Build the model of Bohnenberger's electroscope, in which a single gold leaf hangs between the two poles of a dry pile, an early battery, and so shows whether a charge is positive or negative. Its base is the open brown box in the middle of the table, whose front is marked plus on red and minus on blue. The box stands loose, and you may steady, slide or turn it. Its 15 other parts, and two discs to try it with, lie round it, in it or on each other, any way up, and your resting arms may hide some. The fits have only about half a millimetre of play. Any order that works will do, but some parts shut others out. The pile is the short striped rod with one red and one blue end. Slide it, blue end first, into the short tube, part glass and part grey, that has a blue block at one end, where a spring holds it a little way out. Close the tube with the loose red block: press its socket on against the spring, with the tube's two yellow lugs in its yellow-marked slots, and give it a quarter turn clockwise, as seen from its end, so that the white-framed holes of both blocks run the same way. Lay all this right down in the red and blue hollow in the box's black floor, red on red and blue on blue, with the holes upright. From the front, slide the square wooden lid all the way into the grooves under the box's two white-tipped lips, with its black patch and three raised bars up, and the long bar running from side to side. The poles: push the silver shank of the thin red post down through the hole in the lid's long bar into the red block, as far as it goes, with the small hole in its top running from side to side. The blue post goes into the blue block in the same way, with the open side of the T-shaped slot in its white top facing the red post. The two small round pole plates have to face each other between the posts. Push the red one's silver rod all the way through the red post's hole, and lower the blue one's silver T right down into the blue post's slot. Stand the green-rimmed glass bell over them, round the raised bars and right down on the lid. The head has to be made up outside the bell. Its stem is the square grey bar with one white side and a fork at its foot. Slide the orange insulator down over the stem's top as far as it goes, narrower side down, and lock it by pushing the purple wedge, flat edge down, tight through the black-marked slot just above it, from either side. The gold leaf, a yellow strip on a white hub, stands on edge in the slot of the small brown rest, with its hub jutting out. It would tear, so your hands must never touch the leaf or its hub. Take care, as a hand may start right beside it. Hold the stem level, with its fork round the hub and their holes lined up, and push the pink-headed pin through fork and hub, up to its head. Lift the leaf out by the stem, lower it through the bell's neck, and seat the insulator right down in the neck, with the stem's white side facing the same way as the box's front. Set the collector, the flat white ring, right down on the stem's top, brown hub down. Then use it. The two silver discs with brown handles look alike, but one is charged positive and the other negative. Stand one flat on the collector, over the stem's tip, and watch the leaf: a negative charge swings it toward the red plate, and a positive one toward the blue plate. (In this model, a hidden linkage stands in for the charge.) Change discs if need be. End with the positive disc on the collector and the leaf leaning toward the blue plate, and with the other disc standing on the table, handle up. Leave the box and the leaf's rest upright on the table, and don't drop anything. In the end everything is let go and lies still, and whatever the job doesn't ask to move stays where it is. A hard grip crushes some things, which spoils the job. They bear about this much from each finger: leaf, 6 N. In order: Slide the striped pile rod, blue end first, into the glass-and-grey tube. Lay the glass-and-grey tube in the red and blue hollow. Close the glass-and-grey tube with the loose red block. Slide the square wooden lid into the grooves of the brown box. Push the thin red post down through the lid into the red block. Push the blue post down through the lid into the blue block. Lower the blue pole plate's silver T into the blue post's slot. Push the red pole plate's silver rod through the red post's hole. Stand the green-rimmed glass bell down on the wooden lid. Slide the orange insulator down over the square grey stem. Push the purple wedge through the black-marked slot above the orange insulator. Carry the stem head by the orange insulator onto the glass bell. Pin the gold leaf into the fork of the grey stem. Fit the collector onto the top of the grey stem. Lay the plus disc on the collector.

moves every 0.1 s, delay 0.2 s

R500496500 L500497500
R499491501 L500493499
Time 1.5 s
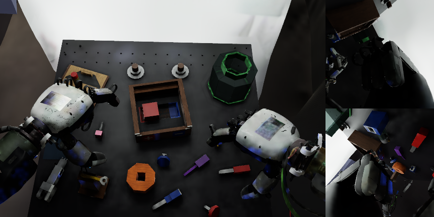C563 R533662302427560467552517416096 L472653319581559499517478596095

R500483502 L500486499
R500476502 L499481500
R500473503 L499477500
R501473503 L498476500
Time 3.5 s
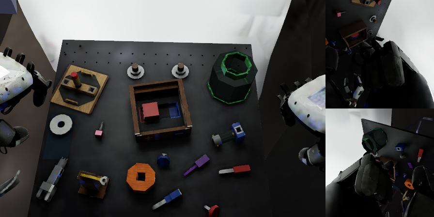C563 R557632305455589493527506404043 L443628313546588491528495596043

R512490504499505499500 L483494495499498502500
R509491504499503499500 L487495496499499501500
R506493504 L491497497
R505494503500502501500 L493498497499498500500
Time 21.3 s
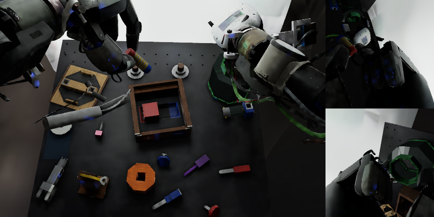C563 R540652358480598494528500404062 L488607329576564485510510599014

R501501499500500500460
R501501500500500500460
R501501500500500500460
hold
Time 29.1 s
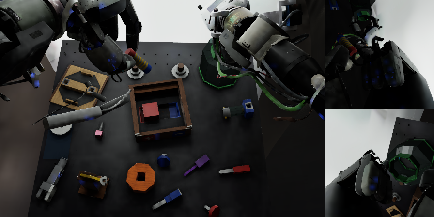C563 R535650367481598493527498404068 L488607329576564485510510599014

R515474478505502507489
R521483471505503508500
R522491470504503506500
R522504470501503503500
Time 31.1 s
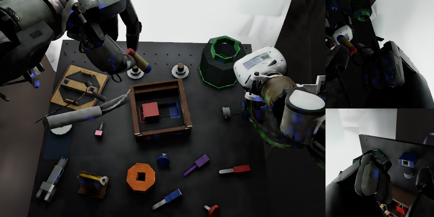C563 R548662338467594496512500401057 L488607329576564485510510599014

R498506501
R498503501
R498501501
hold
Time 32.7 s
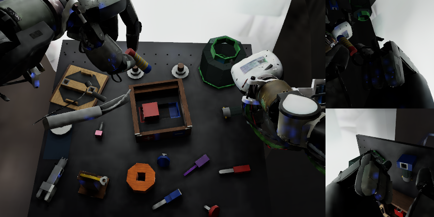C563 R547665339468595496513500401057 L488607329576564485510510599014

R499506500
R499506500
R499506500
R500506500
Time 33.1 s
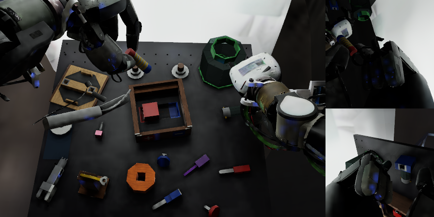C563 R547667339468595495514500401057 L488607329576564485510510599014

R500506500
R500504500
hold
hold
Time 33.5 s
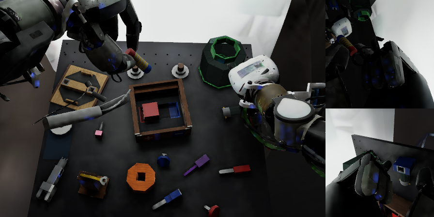C563 R547670339468595495514499401057 L488607329576564485510510599014

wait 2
R500500500500501501488
R500501500500501501488
R501501500500500500487
R501501500500500500493
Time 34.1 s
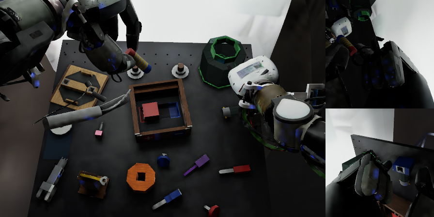C563 R547670339467594495513500401050 L488607329576564485510510599014

R500500500500500500492
R500500500500500500495
hold
hold
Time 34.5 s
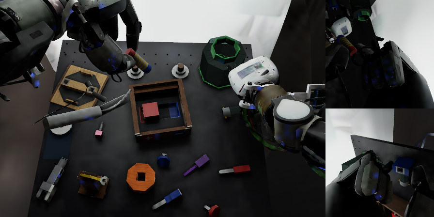C563 R547670339467594495513500401039 L488607329576564485510510599014

hold
hold
R500500500500500500465
R500500500500500500465
R500500500500500500472
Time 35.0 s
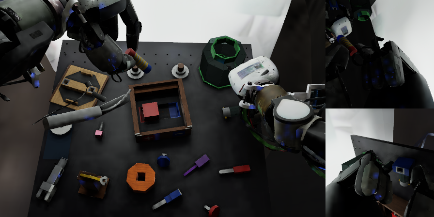C563 R547670339468594495513500401035 L488607329576564485510510599014

R500500500500500500472
R500500500500500500472
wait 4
R500496500
R500492500
R497485499500501502490
R495478498501502505490
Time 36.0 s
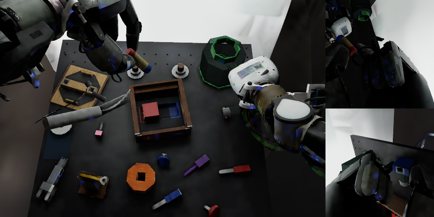C563 R547670339468595495513499401033 L488607329576564485510510599014

R488474495502504511490
R483474492502506515490
R480474489501507517490
R478474488501507517490
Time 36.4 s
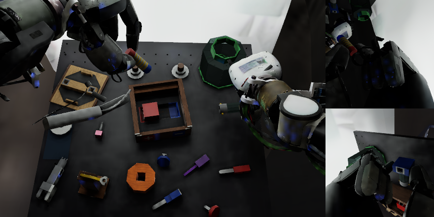C563 R543663337458591497509501400033 L488607329576564485510510599014

R478474488501507518490
R478474488501507518490
R478474488501506518490
R478474487500506518490
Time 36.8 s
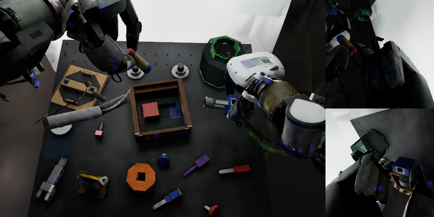C563 R534654333437577503498503400033 L488607329576564485510510599014

R477474487500506518490
R476473487500506518490
R476474487500505518490
R475474486499504518490
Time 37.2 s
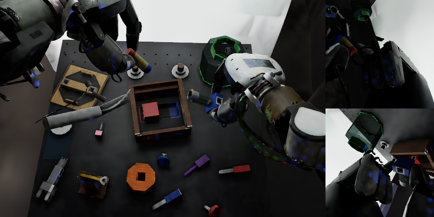C563 R524645329419558510488501401033 L488607329576564485510510599014

R486484491500502510490
R487485493500502510490
R487484493499503511490
R486484492499502511490
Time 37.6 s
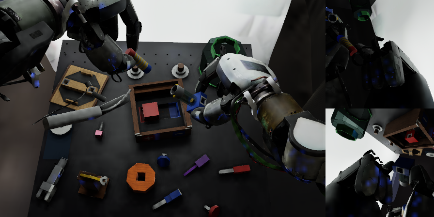C563 R515638325410540514483497401033 L488607329576564485510510599014

R491489494500501507490
R493491495500501505490
R494491496500501505490
R494491497500501505490
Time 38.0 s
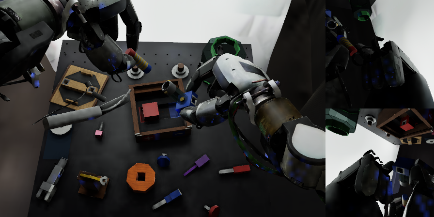C563 R511633323406529517481494402033 L488607329576564485510510599014

R497495498 L502502500
R499497500 L504505499
R500497500 L505505499
R500498500 L505507498
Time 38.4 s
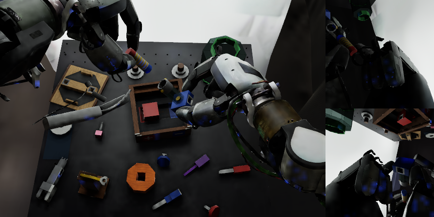C563 R509631322405525518480492402033 L489607329576563486510510599014

R500498500 L505507499
R500498500 L506508498
L504505498
L502503498
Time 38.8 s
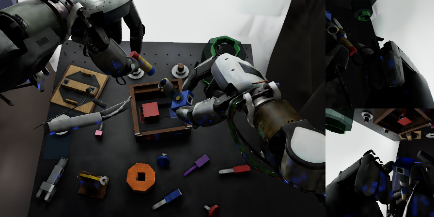C563 R509631322405525518480493402033 L490609329576563486510510599014

hold
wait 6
L503502500
L505504499499501501490
L506506498
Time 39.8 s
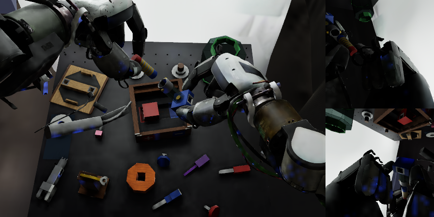C563 R509631322405524518480493402033 L490610329576563486510510599014

L506506499500501502490
L505506499
L506506498500501502490
L505504498
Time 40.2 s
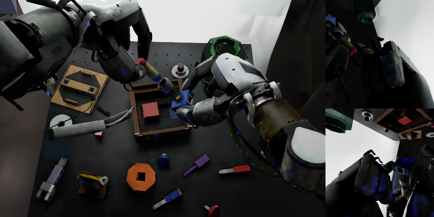C563 R509631322405524518480493402033 L492612328575564485511511599013

L503502499
hold
hold
hold
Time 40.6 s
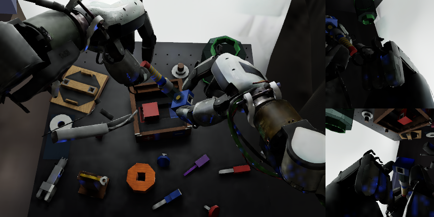C563 R509631322405524518480493402033 L494613328574565484512511599013

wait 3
L501501499
L502503499
L503504499
L504505498
L504504498
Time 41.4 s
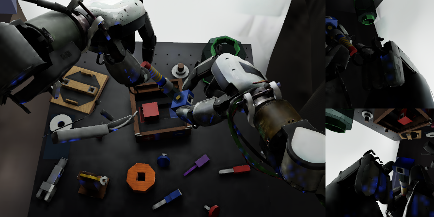C563 R509631322405524518480493402033 L494614328574565484511511599013

L504505498
L502504498
R498499499 L502503498
R498499499 L501503498
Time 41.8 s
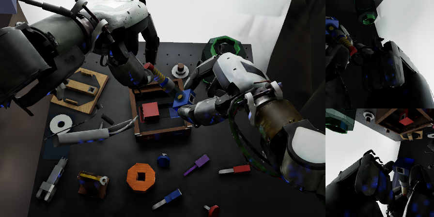C563 R510631322405525519479493403033 L495614328574565485511510599013

R498499499 L501503498
R498499499 L501503498
R498499499 L500503498
R498499499 L500502499
R498499499 L500502499
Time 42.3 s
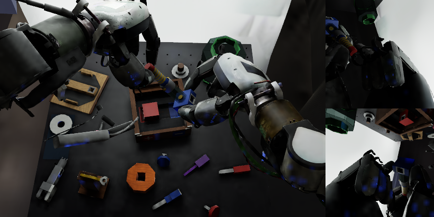C563 R510631322405525519479493403033 L495615328574565485511510599013

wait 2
L501502499
L502503499
L502503499
L501502499
R498499500 L501501499
R498499500
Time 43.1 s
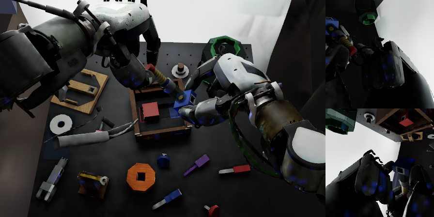C563 R510631322405525519479493403033 L496615328575565485511510599013

R499499500 L501501499
R499499500 L501501499
L501501499
L501501499
L501501499
L501501499
L498498500
L494495502499499500490
L492493502
L492492503
R502502500 L494493504
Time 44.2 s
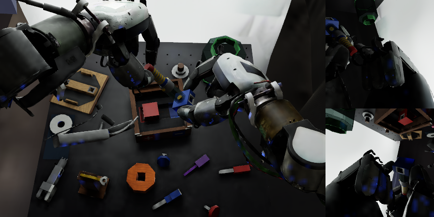C563 R509631322405524518480493402033 L495615327574565484511511599013

R504503501 L496495503
R504503501 L497496503
R504503501 L497496504
R504503501 L497496504
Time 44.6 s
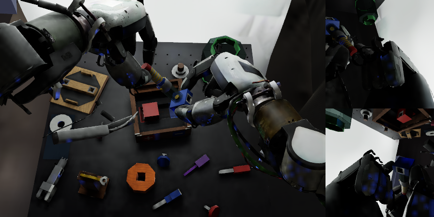C563 R508630322404523517480493402033 L494614327574565483511512599013

R504503501 L497496504
R503503501 L497497503
R503502501 L498497502
R503502501 L499497502
R502501501 L499498502
R502501501 L499498502
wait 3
L501501500
L504503498501501500490
L504504498
L504504498
L504505497
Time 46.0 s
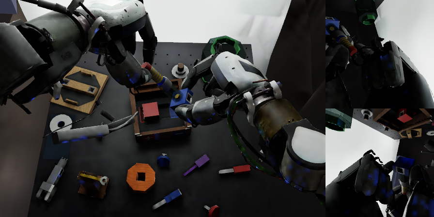C563 R508630322404523518480493402033 L494614327574565484511512599013

L504505497
L504504497
L503503497
L503503498
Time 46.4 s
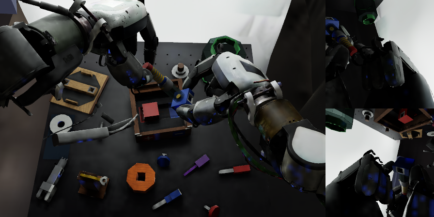C563 R509630322405524518479493402033 L495614327575565485511511599013

L503503498
L503503497
L502502498
L501502498
L501501498
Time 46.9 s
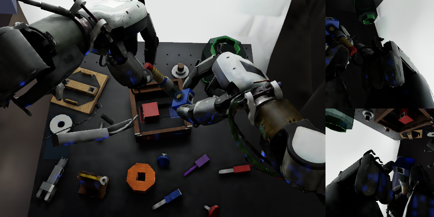C563 R509631322405524518480493402033 L495614327574565485511511599013

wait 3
L502502499
L503503499
L503503499
L502502499
L501501499
hold
hold
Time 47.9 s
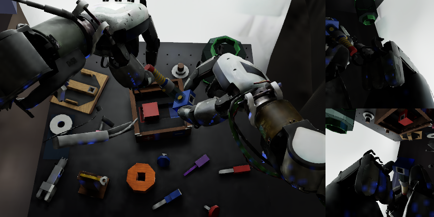C563 R510631322405525518479493402033 L495615327574565485511510599013

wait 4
L497497501
L493494503500499500490
L492492503
L491491504
L493493503
R502502501 L495495503
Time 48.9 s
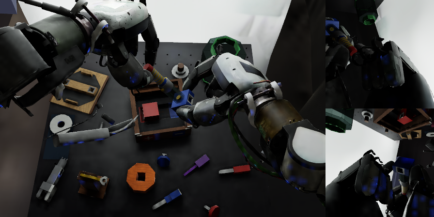C563 R509631322404524518480493402033 L495614327573566484512511599013

R503503501 L496496503
R503502501 L496496503
R502502501 L496496503
L496496503
L497497503
L498498502
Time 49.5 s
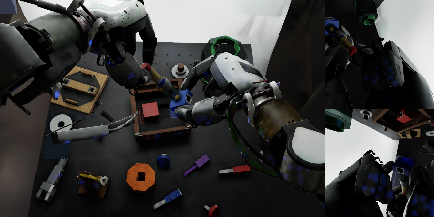C563 R508630322404523518480493402033 L494613327574566484512511599013

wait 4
L501501500
L503501500499500499490
L502501499
L501501500
L501501499
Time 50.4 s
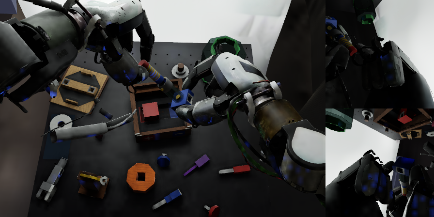C563 R509630322405524518480493402033 L493613328574565485511511599013

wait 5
L502500499
L502499499500501501490
hold
hold
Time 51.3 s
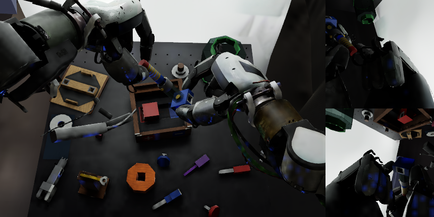C563 R509630322405524518480493402033 L493613328575565485511511599013

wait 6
L499501500
L498502500501499500490
L498502500
L499502499
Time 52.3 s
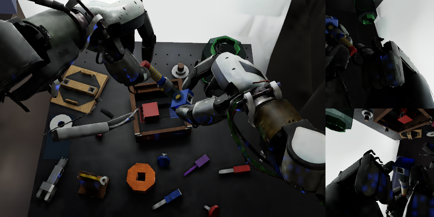C563 R509630322405524518480493402033 L494613328574565484511511599013

L500502499
hold
hold
hold
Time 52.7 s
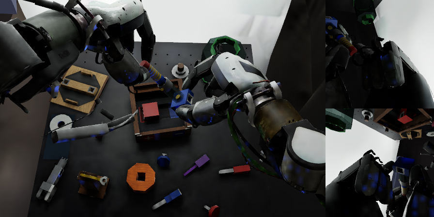C563 R509630322405524518480493402032 L493613328574565485511511599013

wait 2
L502501499
L504502498
L505504498
L505504498
L505504498
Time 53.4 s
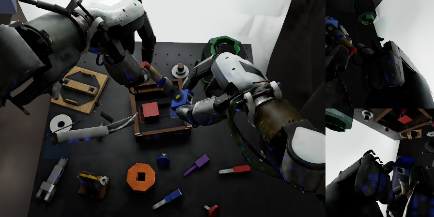C563 R509630322405524518480493402032 L494614327575565485510511599013

L505505498
L504503498
R499499499 L503502498
R499498499 L503501499
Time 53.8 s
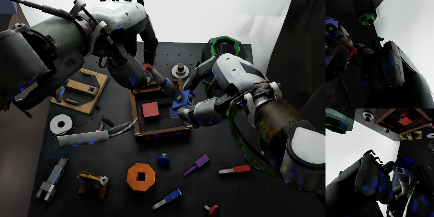C563 R509631322405525518479493402032 L495615327575565486510511599013

L502501499
L502501499
L502501499
L502501499
L501501499
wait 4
L502502499
L503503499
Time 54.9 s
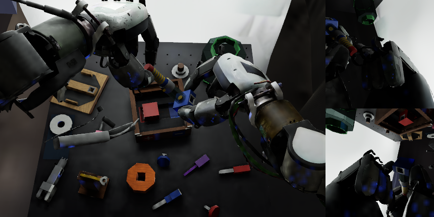C563 R510631322405525519479493402032 L495615327574565486510510599013

L502503499
R498499500 L502502498
R498499499 L501502498
R498499499 L501502498
R498499500 L501502498
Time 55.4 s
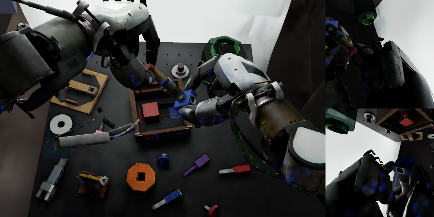C563 R510631322405525519479493403032 L495615328574565486510509599013

R498499500 L501502498
R498499500 L501502498
R498500499 L501502498
L501502498
L501502498
L497499500
L494496501
L493493502
L492492503
